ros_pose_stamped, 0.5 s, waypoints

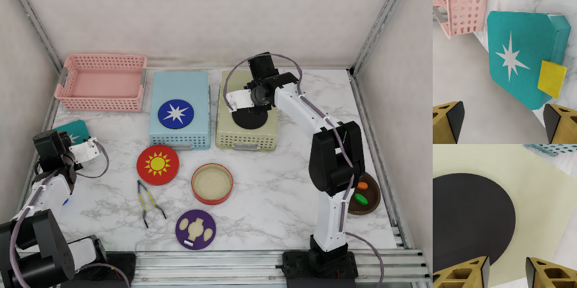R 481 -135 145, 50 14 -85, 82 23 52, 31. L 322 431 114, 71 32 -63, -57 -26 -78, 64. Camera -170 -2 969, 51 -2 -86, -1 -100 1
right_pose: {position: {x: 0.4810, y: -0.1355, z: 0.1450}, orientation: {x: 0.581, y: 0.767, z: 0.215, w: 0.165}}
right_gripper: {position: 0.0312}
left_pose: {position: {x: 0.3223, y: 0.4310, z: 0.1142}, orientation: {x: -0.757, y: 0.489, z: -0.236, w: 0.363}}
left_gripper: {position: 0.0644}

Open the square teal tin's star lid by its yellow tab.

right_pose: {position: {x: 0.4805, y: -0.1352, z: 0.1447}, orientation: {x: 0.580, y: 0.768, z: 0.217, w: 0.163}}
right_gripper: {position: 0.0301}
left_pose: {position: {x: 0.3083, y: 0.4272, z: 0.0762}, orientation: {x: -0.755, y: 0.474, z: -0.241, w: 0.383}}
left_gripper: {position: 0.0658}
